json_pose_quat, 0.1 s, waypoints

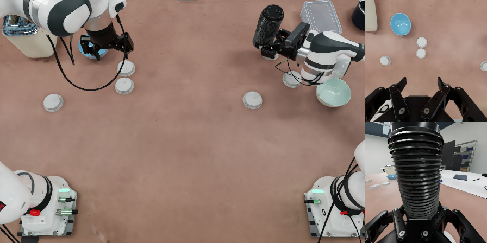R 642 -308 113, 62 73 -28, 76 -65 -1, 84. L 410 253 304, 0 0 -100, 7 -100 0, 88. Camera -97 15 1034, 36 1 -93, 0 -100 -1
{"right": {"position": [0.642, -0.308, 0.113], "rotation": [0.253, -0.730, -0.330, -0.542], "gripper": 0.084}, "left": {"position": [0.410, 0.253, 0.304], "rotation": [0.000, 0.999, 0.033, -0.001], "gripper": 0.088}}

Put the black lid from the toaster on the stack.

{"right": {"position": [0.669, -0.356, 0.129], "rotation": [0.232, -0.735, -0.297, -0.563], "gripper": 0.073}, "left": {"rotation": [0.002, 1.000, 0.027, -0.001], "gripper": 0.089}}
